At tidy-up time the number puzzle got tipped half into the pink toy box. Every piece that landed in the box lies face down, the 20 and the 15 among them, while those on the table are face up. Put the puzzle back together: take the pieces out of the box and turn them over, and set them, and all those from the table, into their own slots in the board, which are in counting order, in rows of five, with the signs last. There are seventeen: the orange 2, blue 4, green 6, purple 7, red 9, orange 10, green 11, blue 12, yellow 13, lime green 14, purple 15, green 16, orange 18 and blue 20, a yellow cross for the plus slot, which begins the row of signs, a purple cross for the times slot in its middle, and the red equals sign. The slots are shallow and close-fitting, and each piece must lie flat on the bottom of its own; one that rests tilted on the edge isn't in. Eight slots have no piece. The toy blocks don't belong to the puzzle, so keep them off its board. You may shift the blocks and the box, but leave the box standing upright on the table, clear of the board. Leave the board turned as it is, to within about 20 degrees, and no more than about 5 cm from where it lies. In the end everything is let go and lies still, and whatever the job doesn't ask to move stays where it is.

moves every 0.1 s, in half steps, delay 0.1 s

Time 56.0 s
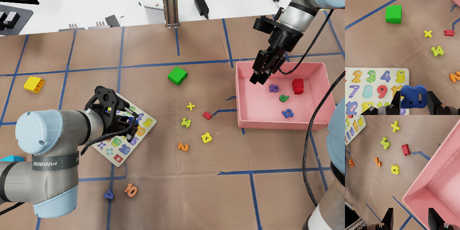C566 R558661345462578450574558535047 L455662313527589536580499440038

R692592540569530431500 L417650449437502547490
R678612536567530437500 L433656455450500537490
R664630534563528445500 L446660463460500532490
R628636525550522457500 L462646474474500522490
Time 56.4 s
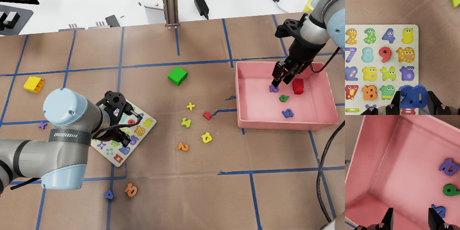C566 R581673350484596479590523536047 L445680307508599510580500440038

R596636519538516468500 L476630482482500514490
R562612511526510478500 L486602488490500508490
R536592504514506488500 L492576490494500504490
R518562502508504494500 L496550494
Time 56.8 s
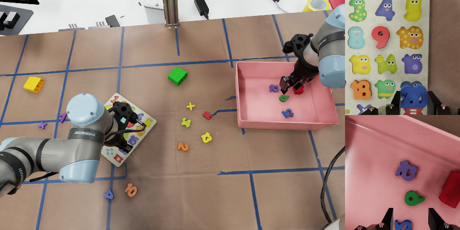C566 R594689353498600497595503532047 L441695305501600501580500440038

R508538500 L498530496
R504520500 L500516496
R500510500 L500508498
R500504502 L500504498
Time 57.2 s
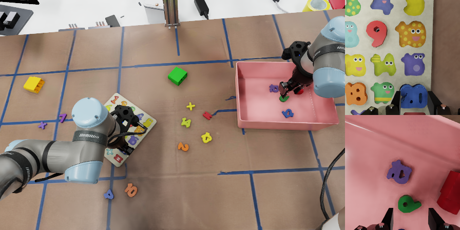C566 R596695353500600500595500531047 L441700305500600500580500440038

hold
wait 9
R498518498 L498502500
R500534498 L496506500
R500548498 L496508500
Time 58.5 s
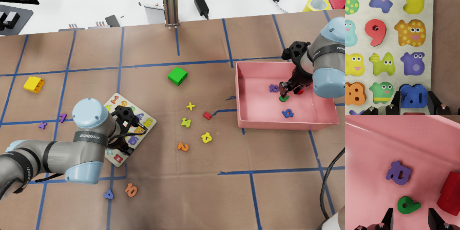C566 R596696354500600500595500530047 L441701304500600500580500440038

R500556498 L496508500
R500546498 L496508500
R500534498 L498508500
R500522498 L498506500
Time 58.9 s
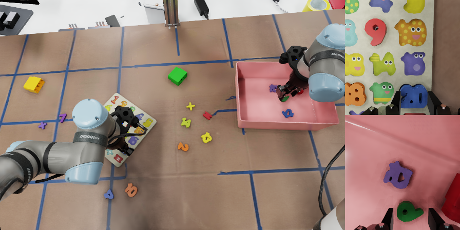C566 R596701353500600500595500530047 L441701304500600500580500440038

R500512498 L498506500
R500506498500500500460 L498504500
R500504498500500500460
R500502498500500500460 L500502500
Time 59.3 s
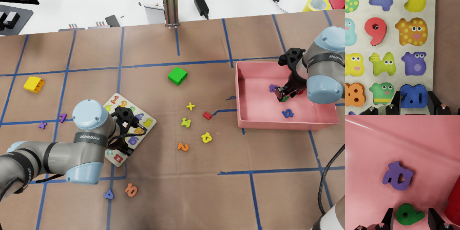C566 R596703353500600500595500530047 L440702304500600500580500440038

hold
R500500500500500500460
R500500500500500500463
R500500500500500500463
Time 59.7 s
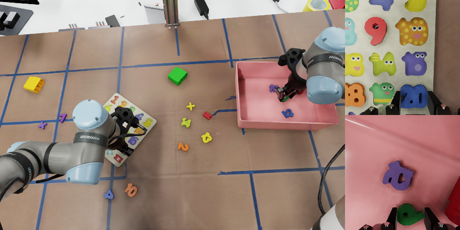C566 R596703353500600500595500530037 L440702304500600500580500440038

R500500500500500500463
R500486500 L500500500500502500514
R500470500 L500500500500502500507
R482434496492510506490 L500500500500502500507
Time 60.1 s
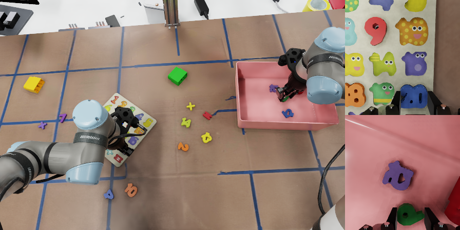C566 R596703353500600500595500530037 L440702304500600500580500440038

R466396494486522510490 L500500500500500500507
R428374487468542518490 L500490500500500500505
R396360481454560523490 L500480500
R368364474440574527490 L506450502504502496500
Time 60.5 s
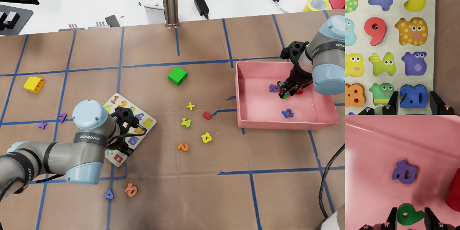C566 R592694352495600494597506522037 L440702304500600500580500440044

R350370468428582527490 L512420506510504494500
R340380466418586523490 L530388514524512482500
R334392464410588519490 L544364519538518474500
R330400462404586511490 L562354523552526467500
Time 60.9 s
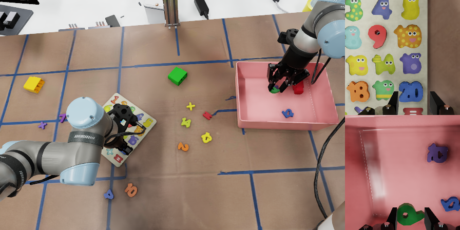C566 R575679349478593471597519486037 L442694305503600504578500438044

R328406464398584507490 L572350525564530461500
R326412464392578499490 L582352523574534459500
R326416464388572495490 L586354523580534457500
R326418464384564491490 L590358519584534459500
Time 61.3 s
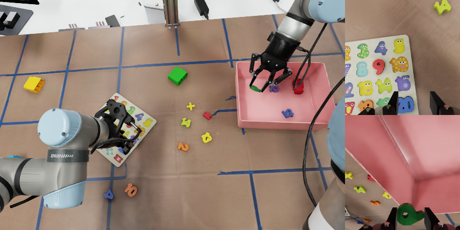C566 R555668345459574446585508447037 L450677308521594527571504430044

R326420464380558487490 L592360517588534461500
R326420462378548483490 L592366515590532463500
R324420462376542479490 L594370513592530467500
R324420460374532475490 L592378511588526469500
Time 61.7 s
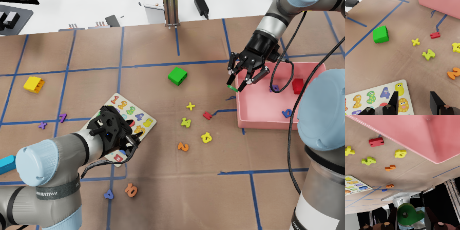C566 R534659340446544429568474432037 L461660311541574553563520425044

R322420458374524473490 L590386509586522473500
R323422454376514473490 L590396511580518475500
R325422450378506473490 L590404513574514477500
R341430446396500477490 L586424523562510481500
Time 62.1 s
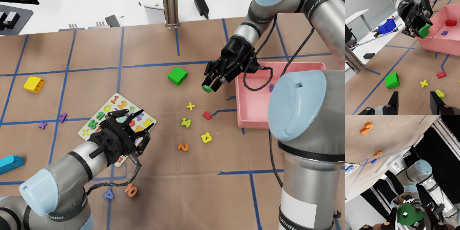C566 R513649334440510421557435449037 L472646313554545571559539430044

R355438442412496481490 L582442531552508485500
R389452449438496485490 L566464535536504490500
R417466453460496492490 L552482533522504494500
R448478467478498494490 L534492524512502496500
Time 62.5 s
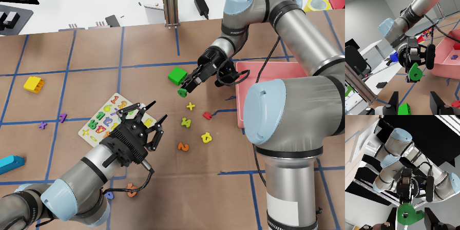C566 R495642328440484422551417478037 L482639316559525577559551438044

R470486478488498498490 L520496516506500498500
R484492488494498498490 L510498510
R492492492 L504498504
R496494496
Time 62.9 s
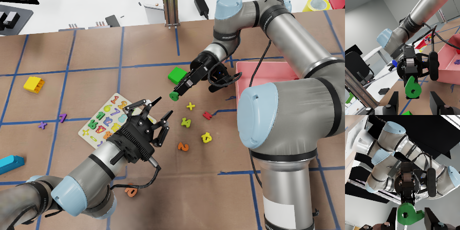C566 R491641325440480422549415484037 L485638319560521577560552439044

R498494498
R498494498
R498494498
R500496500
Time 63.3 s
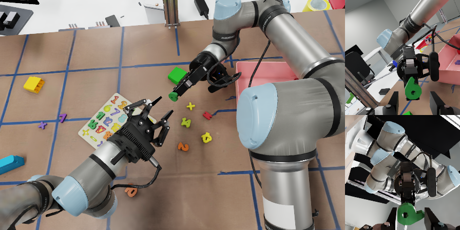C566 R490640325441479422549414485037 L485638319560521578560553440044

hold
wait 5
L510504514500500498500
L522506528498498496500
L530510538
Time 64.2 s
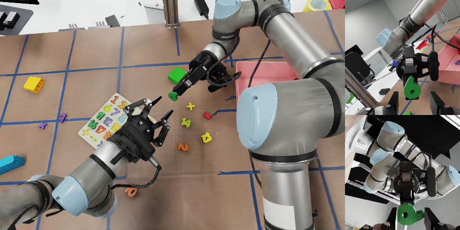C566 R490640325441480422549414485037 L485638319560521578560552440044

L534510542
L528510534
L522508526
L514506516
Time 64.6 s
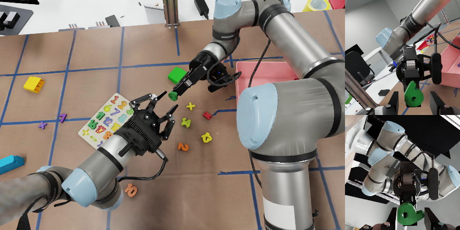C566 R490640325441480422549414485037 L489639324559521578561551440044

L508504508
L504502504500500498460
L502502502500500500460
L500500500500500500460
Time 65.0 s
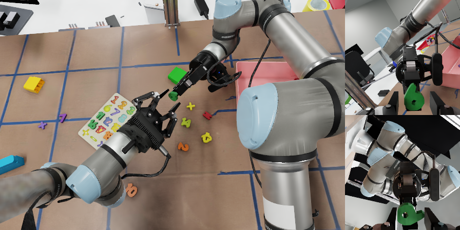C566 R490640325441480422549414485037 L490640325559521578561551440044

hold
L498500500500500500468
L498500500500500500473
L498500500500500500473
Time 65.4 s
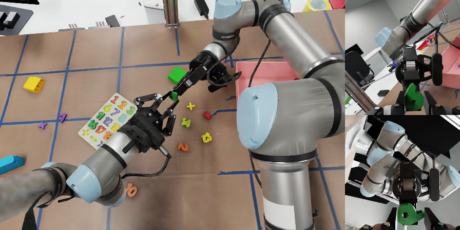C566 R490640325441480422549414485037 L490640325559521578562551440027

R500500500500500500514 L498500500500500500473
R500500500500500500507
R500500500500500500507 L498498500
R500500500500500500507 L498498498
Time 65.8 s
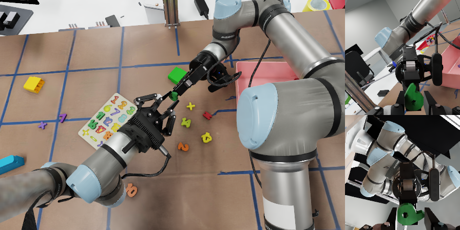C566 R490640325441480422549414485037 L490640325559521578561551440027

R508504510500500500507 L492496490
R518506520 L486494482
R554516535514502494500 L458500478490500504490
R587524545524502486500 L434506473482498508490
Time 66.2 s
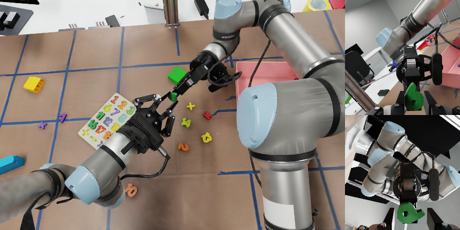C566 R491640325441480422549414485044 L489640324559521578561551440027

R629538545544502477500 L406522487466498516490
R662544542560500467500 L388534501452496519490
R682548534574500461500 L376546517442494525490
R696552528583498455500 L370554529436492527490
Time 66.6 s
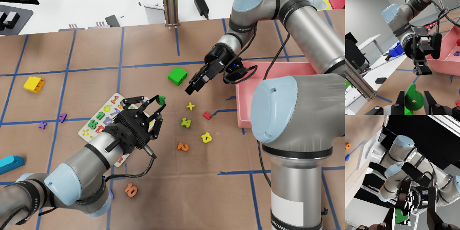C566 R505645330440497420542414471044 L479642323557533575559547434027

R700554524587498453500 L364562538430490531490
R704554520589496451500 L359566546426488533490
R704554516591496449500 L353570554422486537490
R706552514591494447500 L349574558420486539490
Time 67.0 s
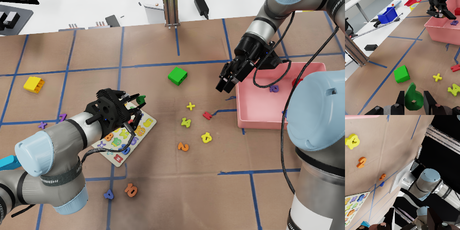C566 R528652333444535425528423443044 L463649328548560564557534425027

R706554512591492447500 L349580560420484541490
R706556512591490445500 L349584562422482543490
R704562512589490445500 L353598560424482543490
R702568512587488445500 L355608560425480545490
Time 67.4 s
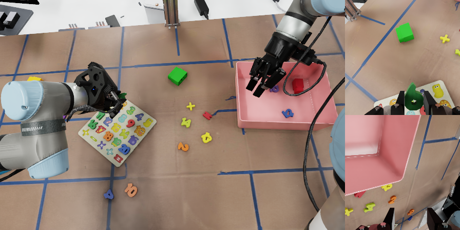C566 R553659334458571444516445418044 L445659336532585542558518421027

R698582512585488445500 L365624556432482543490
R694592510583488445500 L373638555436482541490
R678612508575488449500 L393652547448484535490
R664628508569488453500 L412664539456488529490
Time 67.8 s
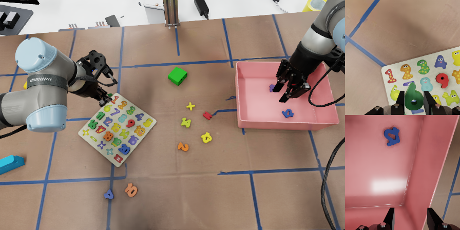C566 R577670336479594472512474404044 L428673343513598517563505422027

R628634505552490463500 L436656527468492522490
R596634503538492470500 L458644520478494516490
R562610501524496480500 L474614512486496510490
R536588498514498488500 L486586508494498506490
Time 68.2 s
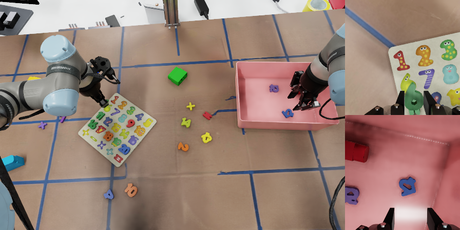C566 R594686337496600495513495401044 L419692347502600502566500425027

R520558498508498494500 L494556504
R510534500 L498534502
R506518500 L500520500
R502508500 L502512498
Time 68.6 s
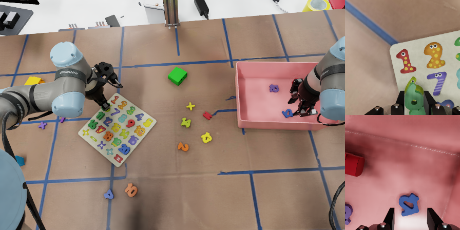C566 R597694337500600499514499401044 L418699348500600500566500425027

L502506500
hold
hold
hold
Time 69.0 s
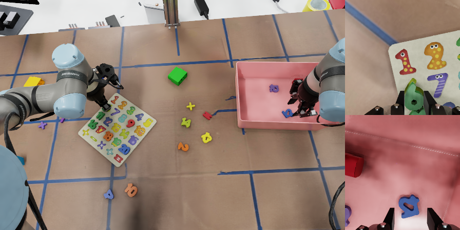C566 R597695337500600500515500401044 L418701348500600500566500425027

L500496500
L500496500
L500496500
L500496500
L500496502
L500496502
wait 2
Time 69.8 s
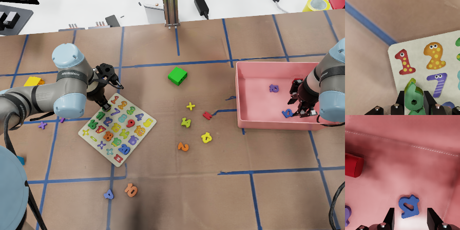C566 R597695337500600500515500401044 L418701348500600500566500425027

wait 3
R500516502 L504502500
R500534502 L506504502
R500548502 L506506502
R498560500 L506508502
R498550498 L504510502
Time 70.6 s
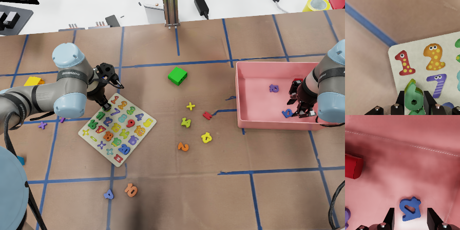C566 R597697337500600500515500401044 L419700348500600500566500425027

R498538498 L502510500
R498524498 L502510500
R498514498 L500508500
R498508498500500500460 L500508500
